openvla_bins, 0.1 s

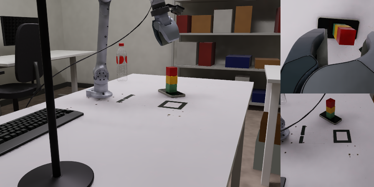R 135 -249 1268, 28 92 27, 47 11 -87, 53. Camera 304, -1 -97 -23

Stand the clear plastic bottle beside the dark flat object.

125 124 144 130 115 124 137
